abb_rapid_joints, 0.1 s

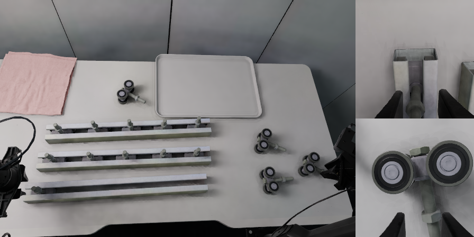R joints -55 111 -65 15 60 -110, 213 -526 56, 8 28 -96, 73 -67 -13, 29. L joints 20 76 -34 -1 53 -72, 172 367 102, -1 0 -100, 100 3 -1, 30. Camera 28 22 843, 42 -9 -90, -3 -100 9
T_ROB_R: MoveAbsJ [-55.0,111.0,-65.1,14.6,60.0,-110.1], vmax, fine, tool0;
T_ROB_R: g_MoveTo 29.2;
T_ROB_L: MoveAbsJ [19.7,76.3,-33.8,-0.8,53.0,-71.7], vmax, fine, tool0;
T_ROB_L: g_MoveTo 29.5;

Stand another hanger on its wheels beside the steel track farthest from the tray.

T_ROB_R: MoveAbsJ [-54.2,114.7,-62.2,16.1,52.0,-112.5], vmax, fine, tool0;
T_ROB_R: g_MoveTo 30.3;
T_ROB_L: MoveAbsJ [19.9,81.6,-29.7,-1.1,44.8,-71.2], vmax, fine, tool0;
T_ROB_L: g_MoveTo 30.2;
